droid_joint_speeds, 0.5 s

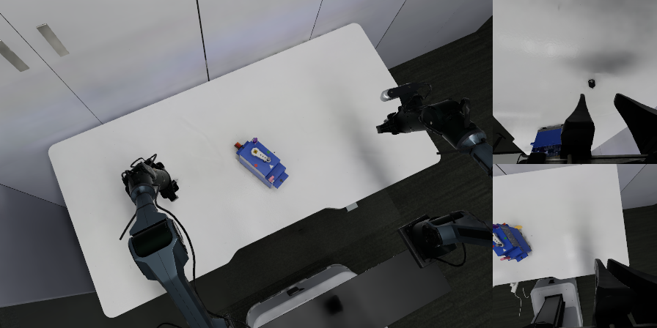R joints -8 80 -48 0 42 -1, 300 -343 277, 31 -5 -95, -11 -99 2, 16. L joints 1 139 -92 -20 41 -85, 459 272 69, 10 -23 -97, 98 20 5, 52. Camera 132 192 1229, 23 -13 -96, -43 -90 2

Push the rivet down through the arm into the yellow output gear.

[0.00, 0.00, 0.00, 0.00, 0.00, 0.00, 0.83, 0.00, 0.01, 0.02, -0.04, -0.05, -0.23, 0.47]
